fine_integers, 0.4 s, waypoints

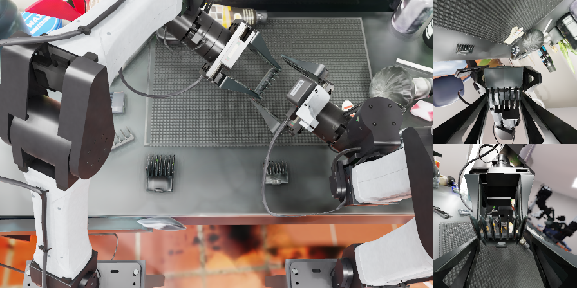R 321 -96 145, 65 76 -1, 68 -58 45, 85. L 312 -77 172, -38 -80 -46, 70 -58 43, 52. Camera 7 3 701, 34 -1 -94, -1 -100 1
32141,-9632,14494,-16203,-12687,-19926,8538,31175,-7742,17166,20800,6700,-9069,5245

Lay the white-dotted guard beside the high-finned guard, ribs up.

31720,-9347,14171,-16227,-12677,-19868,8614,31175,-7742,17166,20824,6688,-9067,4192
